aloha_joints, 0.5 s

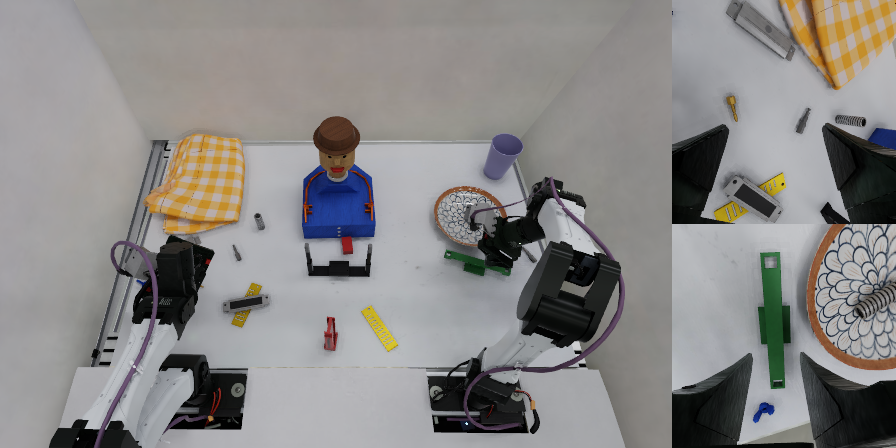R joints -22 98 73 -64 -30 -93, 307 -369 80, 17 47 -87, 94 -33 1, 47. L joints -1 45 24 -20 -26 -62, 255 346 103, 68 43 -59, 73 -45 52, 96. Camera -139 -17 935, 53 2 -85, 1 -100 -2
[-0.021, 0.789, 0.423, -0.350, -0.449, -1.074, 1.00, -0.380, 1.716, 1.272, -1.119, -0.520, -1.621, 0.49]

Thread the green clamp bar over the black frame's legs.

[-0.021, 0.789, 0.423, -0.350, -0.449, -1.074, 1.00, -0.356, 1.732, 1.252, -1.094, -0.521, -1.618, 0.50]
